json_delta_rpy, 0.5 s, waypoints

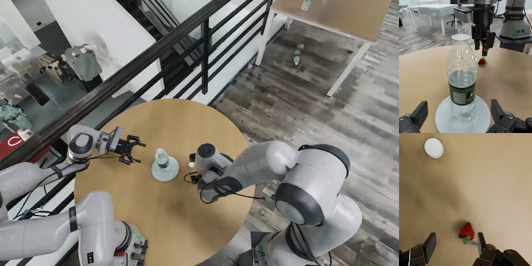R 285 -12 80, 0 0 -100, 28 -96 0, 63. L 389 311 158, -8 -91 -41, -100 9 0, 89. Camera -107 -12 1194, 52 4 -85, 6 -100 -1

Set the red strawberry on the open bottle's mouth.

{"right": {"position": {"x": -19.0, "y": -18.9, "z": -1.7}, "rotation": {"roll": 0.3, "pitch": 0.1, "yaw": 1.0}, "grip": 0.69}, "left": {"position": {"x": -0.1, "y": 0.0, "z": 0.0}, "rotation": {"roll": 0.1, "pitch": 0.0, "yaw": 0.0}}}
